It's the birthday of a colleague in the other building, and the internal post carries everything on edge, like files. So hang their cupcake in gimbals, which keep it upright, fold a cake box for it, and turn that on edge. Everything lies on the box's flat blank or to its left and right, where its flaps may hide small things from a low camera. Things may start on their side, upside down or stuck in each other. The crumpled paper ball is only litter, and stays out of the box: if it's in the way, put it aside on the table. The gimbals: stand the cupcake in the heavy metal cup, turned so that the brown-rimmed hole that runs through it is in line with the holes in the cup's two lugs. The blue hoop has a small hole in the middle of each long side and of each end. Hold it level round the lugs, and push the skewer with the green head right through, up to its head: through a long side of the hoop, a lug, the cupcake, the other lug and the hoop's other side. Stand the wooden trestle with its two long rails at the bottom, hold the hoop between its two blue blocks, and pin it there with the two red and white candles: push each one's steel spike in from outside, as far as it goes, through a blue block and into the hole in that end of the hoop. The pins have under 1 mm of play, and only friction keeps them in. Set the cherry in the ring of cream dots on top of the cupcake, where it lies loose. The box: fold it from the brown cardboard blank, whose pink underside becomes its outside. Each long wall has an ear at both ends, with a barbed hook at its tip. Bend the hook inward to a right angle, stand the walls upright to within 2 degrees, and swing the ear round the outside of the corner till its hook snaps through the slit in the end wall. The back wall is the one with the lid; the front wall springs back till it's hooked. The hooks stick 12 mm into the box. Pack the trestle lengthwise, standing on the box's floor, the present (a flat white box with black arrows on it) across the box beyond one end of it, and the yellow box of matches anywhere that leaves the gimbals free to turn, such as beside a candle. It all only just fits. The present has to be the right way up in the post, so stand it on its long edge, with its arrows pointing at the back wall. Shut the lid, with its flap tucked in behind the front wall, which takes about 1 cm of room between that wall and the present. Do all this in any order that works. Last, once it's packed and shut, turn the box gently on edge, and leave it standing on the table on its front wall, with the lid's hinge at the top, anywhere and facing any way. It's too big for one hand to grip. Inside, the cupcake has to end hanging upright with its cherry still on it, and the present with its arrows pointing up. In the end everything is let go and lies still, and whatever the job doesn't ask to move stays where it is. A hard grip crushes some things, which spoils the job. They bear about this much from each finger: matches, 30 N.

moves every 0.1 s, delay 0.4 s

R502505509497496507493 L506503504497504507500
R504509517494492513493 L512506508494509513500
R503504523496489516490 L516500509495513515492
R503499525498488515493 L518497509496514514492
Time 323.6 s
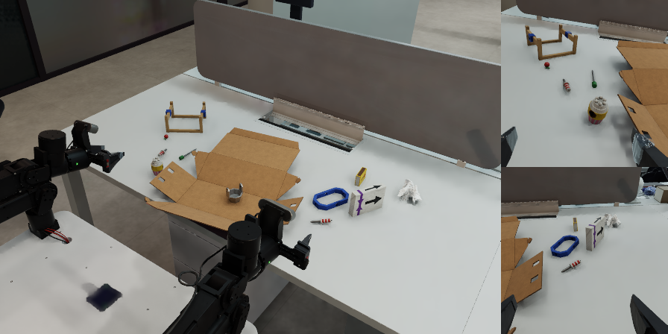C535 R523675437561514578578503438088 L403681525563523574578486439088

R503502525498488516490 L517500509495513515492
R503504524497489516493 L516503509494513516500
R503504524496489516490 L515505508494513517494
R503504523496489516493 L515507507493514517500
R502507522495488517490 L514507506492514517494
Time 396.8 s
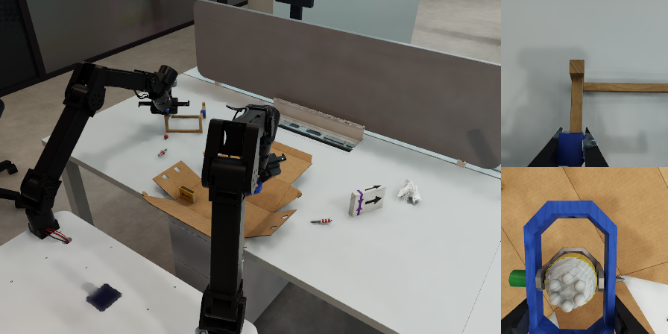C535 R501684485485594532591501542060 L428701618504576565600499495017

R505495489501487502490
R505495490501486503490
R508495489502487503490
R502497493502491503490
R500497494501492503490
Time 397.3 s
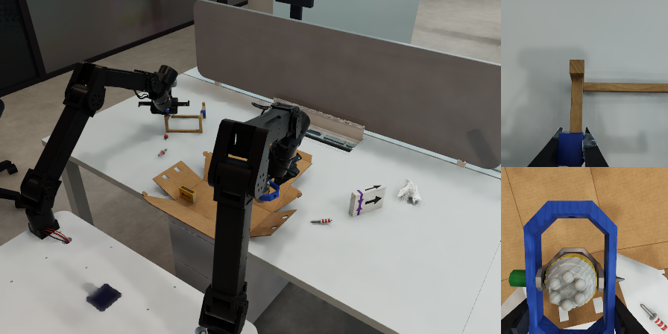C535 R510682477478594527577500563060 L428701618504576565600499495017

R500496495501492503490
R501496495501493503490
R500497495502493503490
R500497495502494503490
R500497496501494503490
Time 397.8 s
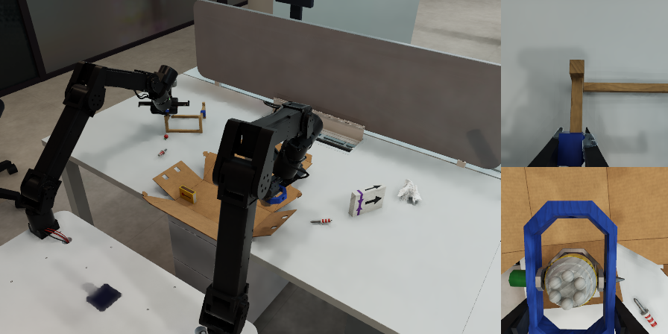C535 R515681473475594523568500573060 L428701618504576565600499495017

R500497496501494503490
R497497497501495503490
R495497499501497504490
R494498501502498504490
R494498501502499504490
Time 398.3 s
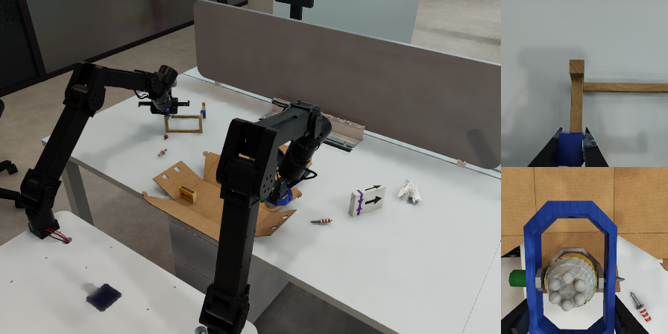C535 R517680470474594522562500578060 L428701618504576565600499495017

R495498500502499503490
R494498500501499503490
R496498500
R497498500
R498498500
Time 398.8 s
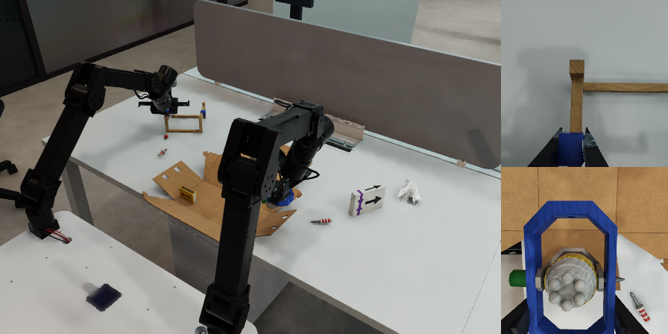C535 R518680469472594521560500580060 L428701618504576565600499495017

hold
hold
hold
hold
L500476499
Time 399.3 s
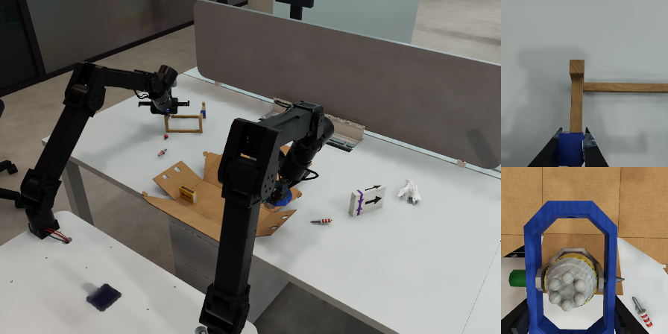C535 R517680469470593521559501581060 L428701618504576565600499495017

L500452499
L506444485501502500490
L513449470502505499490
L517472462501506500490
L517486463500506500490
L515490467501505500490
L511489481502503499490
L512489481503503498490
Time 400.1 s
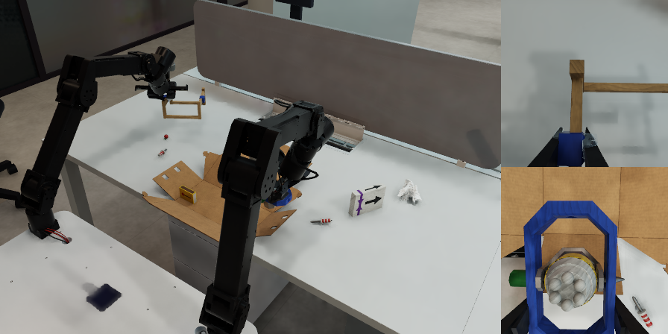C535 R517680469470593521559501581060 L429683610506577564600499492017

L512492475503504499490
L514492469502505499490
L514491479503504498490
L512493480503503498490
L513496474502503498490
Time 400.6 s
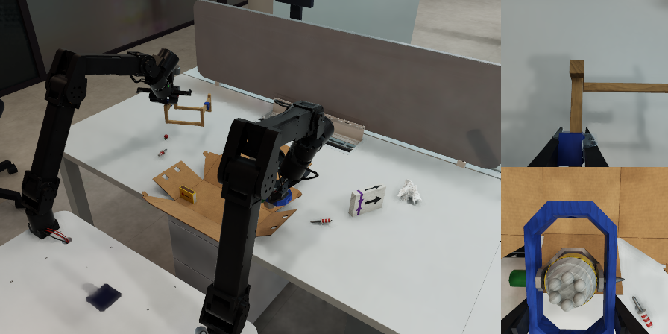C535 R517680469470593521559501581060 L434680596510578562599500484017

L514496469502504499490
L514495479503503498490
L512495480503503498490
L513496475502503499490
L514496469502504499490
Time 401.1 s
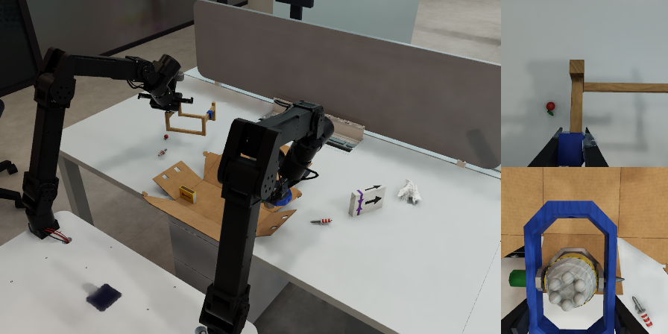C535 R517680469470593521559501581060 L440679580516578560597500475017

L513497477502503498490
L511497479502502498490
L512496475502503499490
L514496469502504499490
L512498477502503499490
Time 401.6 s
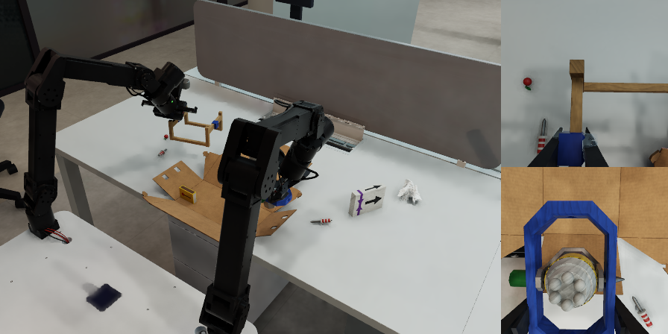C535 R517680469470593521559501581060 L446679565521578559594500466017

L510499478502502499490
L512498473502503499490
L515497468502504498490
L512498477501503498490
L509502479501502499490
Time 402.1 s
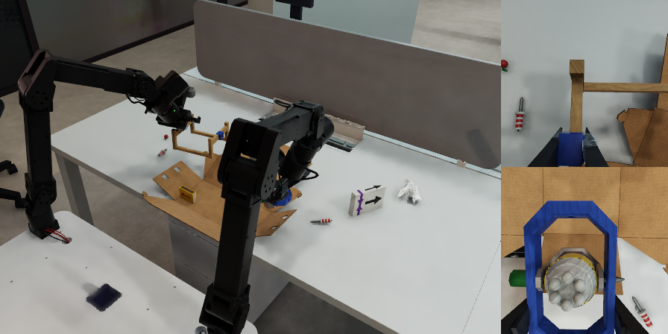C535 R517680469470593521559501581060 L450678553526578557591500459017

L511505474502502499490
L514506468502504499490
L513503478501503498490
L511505481502501498490
L512511477502502498490
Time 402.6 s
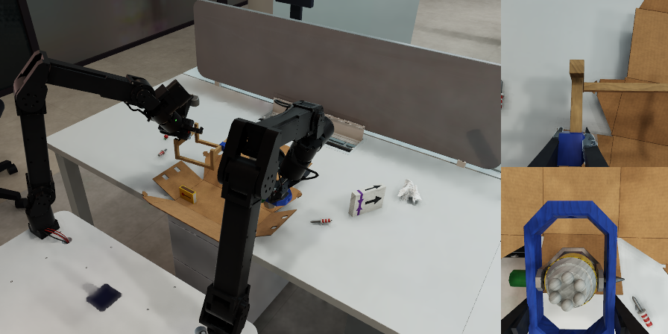C535 R517680469470593521559501581060 L455680539530578555588500453017

L514515473502503498490
L512511481501502498490
L510510487501501498490
L508510488
L508511487502501499490
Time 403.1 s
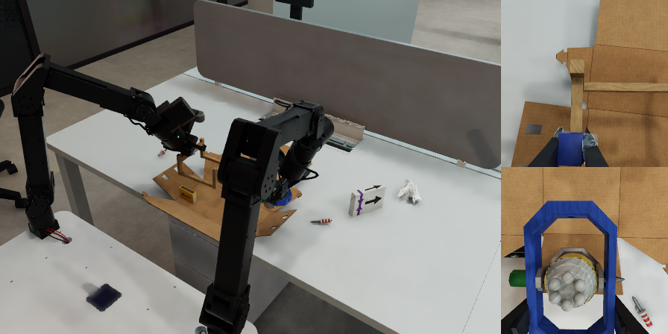C535 R517680469470593521559501581060 L459684525534578553584500446017

L507509490
L507506494
L506505496502499498490
L505505496501500499490
L505504496
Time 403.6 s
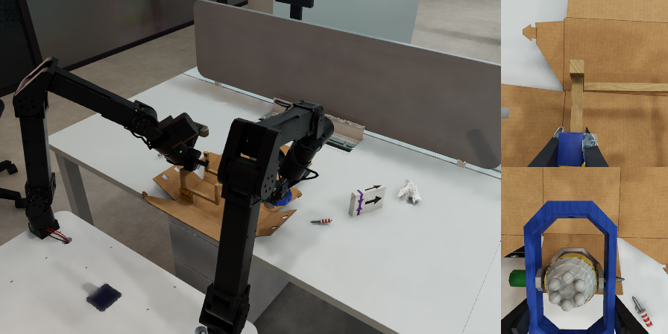C535 R517680469470593521559501581060 L462690516537578551582499442017

L505504496
L505504496502500499490
L505503498
L504502500
L503501502
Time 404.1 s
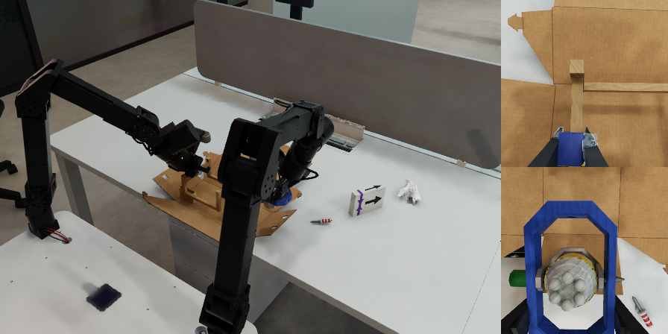C535 R517680469470593521559501581060 L464692513537578551581499441017

L502500503
L502500502
L502500502
L502500502
L502500502
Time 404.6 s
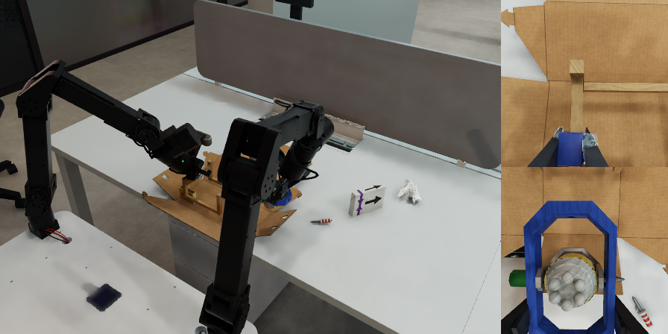C535 R517680469470593521559501581060 L465693511538578550580500440017

hold
hold
hold
hold
hold
L502505500500501499490
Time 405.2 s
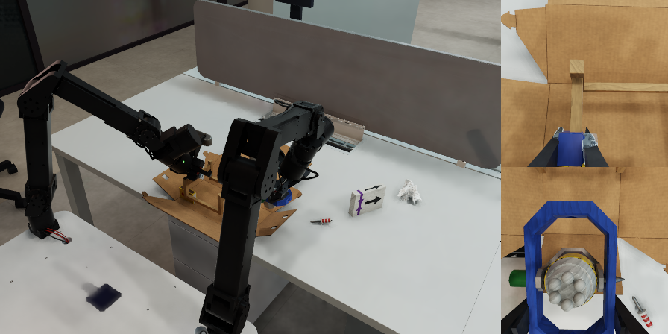C535 R517680469470593521559501581060 L465693512538577552581500441017

L503510500
L502513500500502499490
L501511499
L502509500
L502507499500502500490
L501508499
L500509499
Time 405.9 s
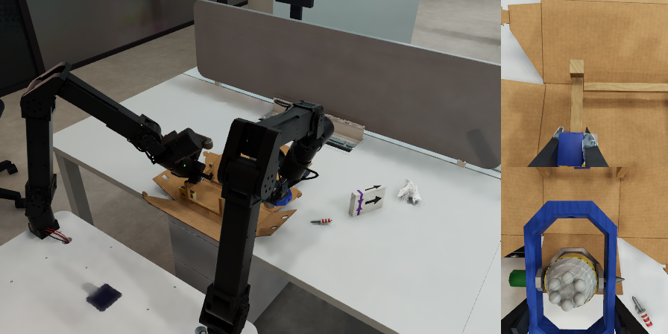C535 R517680469470593521559501581060 L466696512539576552581499441017

L500508499
L500505499
L500503499
L500502499
L499502499
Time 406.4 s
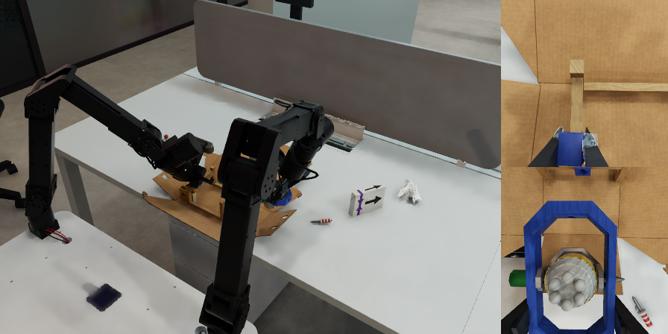C535 R517680469470593521559501581060 L466699512540575552580499440017

L499502499499501500514
L499502499499501500514
L500501499499501500510
hold
hold
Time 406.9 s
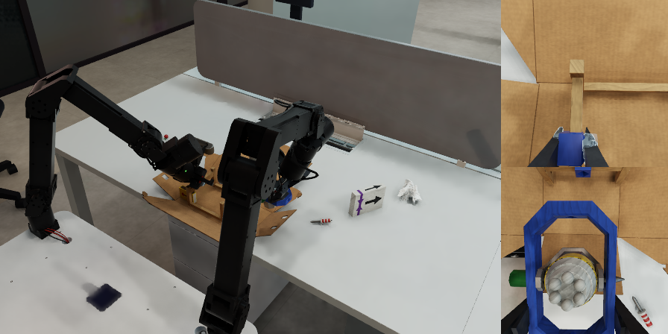C535 R517680469470593521559501581060 L466700512540575552580499440019

hold
hold
hold
hold
hold
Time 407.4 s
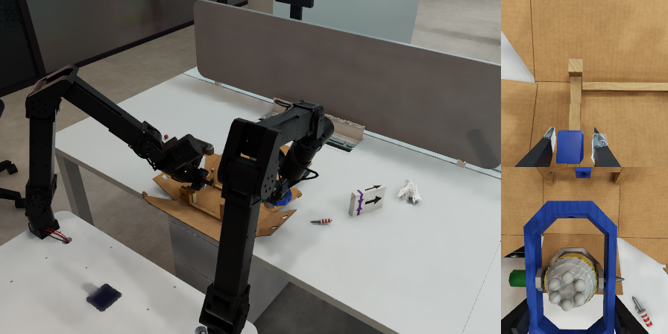C535 R517680469470593521559501581060 L466701512541576551580498439030

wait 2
L489485492
L479470485500499500500
L475475500501496500500
L472491520502493501500
L473500529502493502500
L477499530503494501500
L479498530503494499500
L481499529502495499500
L482499529502495499500
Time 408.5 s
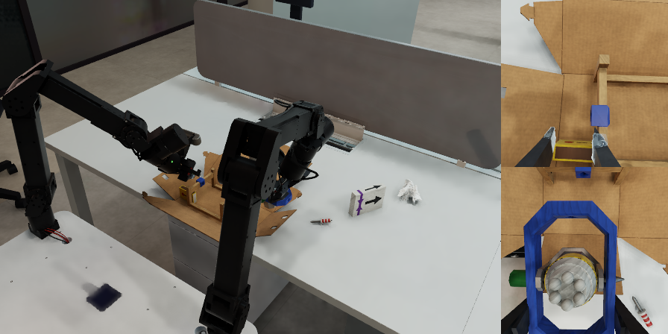C535 R517680469470593521559501581060 L457693513539576553582498443030

L481499530501495499500
L482499528501495499500
L482499528502495499500
L481500530502495499500
L482501528502496499500
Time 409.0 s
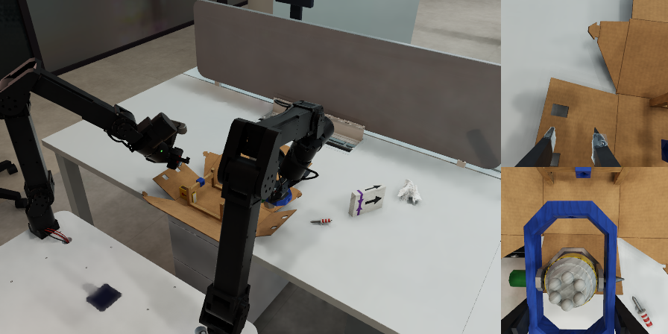C535 R517680469470593521559501581060 L446692528533574558587500451030

L483504528502496498500
L483507529502496499500
L485507527501496499500
L491505517
L494507512501498499500
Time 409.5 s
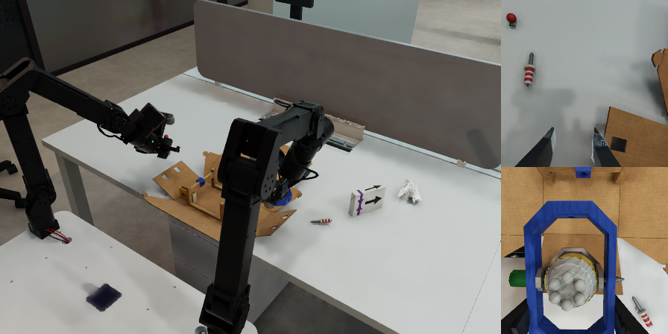C535 R517680469470593521559501581060 L435693542528573563592500460030

L495510511
L494511511501499499500
L496508511501499499500
L498506509
L499505507501499499500
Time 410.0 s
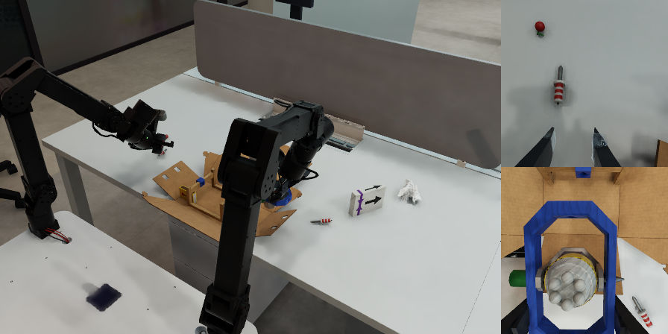C535 R517680469470593521559501581060 L429696551525572565594499465030

L498505506
L498506506
L498506506500499500500
L499505505
L500502503
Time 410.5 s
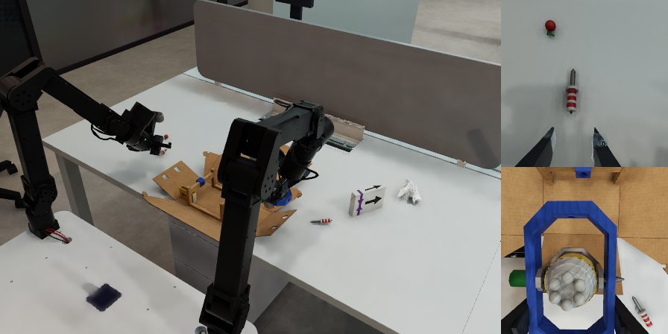C535 R517680469470593521559501581060 L426699555524571566594499467030

L502500503
L502500502
L502500502
L503500502
L503500502
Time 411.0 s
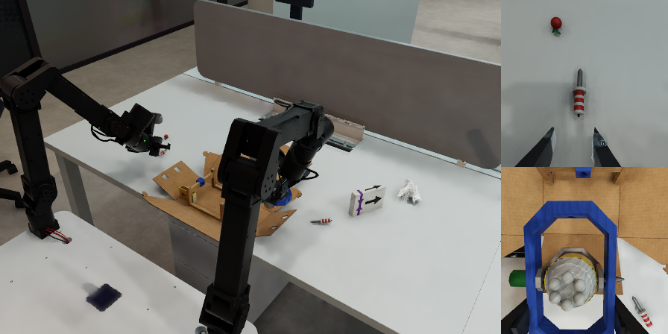C535 R517680469470593521559501581060 L425701557522571566595500469030

L502499501
hold
hold
hold
R488500509 L504508508
R476500518 L506517516
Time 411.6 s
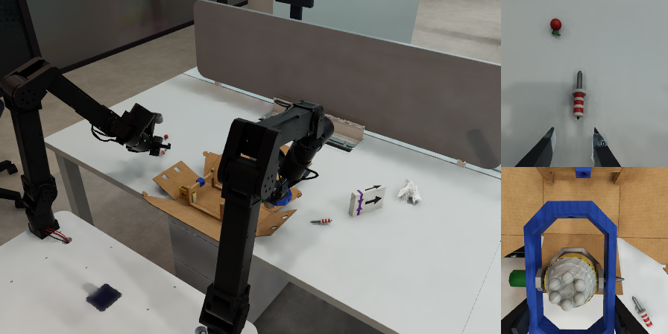C535 R517680469470593521559501581060 L425701557523571567595499469030

R474500521501501500490 L506519518
R475502522 L504513515
R475502523500503500490 L504508512
R476503522 L503507508
R476503522499503499490 L501504504
R475505523499503499490 L499502501
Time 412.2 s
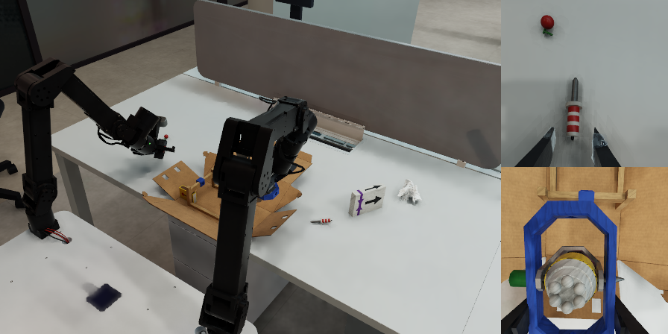C535 R508679475469593522558500581060 L427707562522572566595499469030

R477505521499503499490 L499500501
R478510521
R479513521
R481515520
R490510514
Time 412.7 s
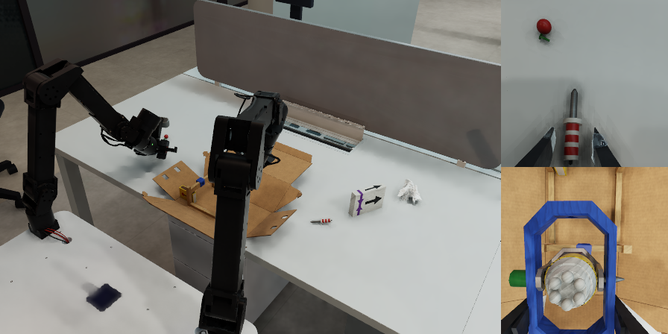C535 R495679485469592522559501581060 L428709565523571567595499469030

R495511511501502499490 L500501500500500500476
R496513509 L500501500500500500476
R496515509 L500500500501500500488
R495514507
R497512507
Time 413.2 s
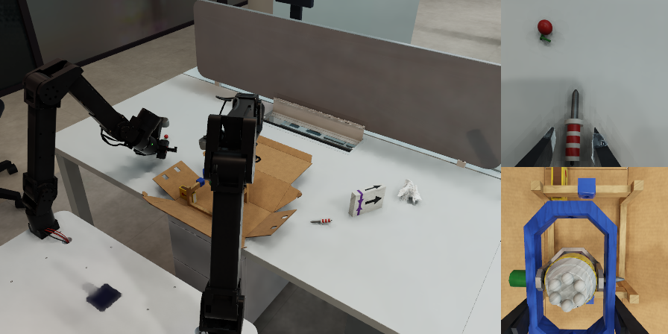C535 R485684492469593521560502580060 L428709565523571567595499469024

R498511506
R499510505
R499510505
R499510505
R499509504
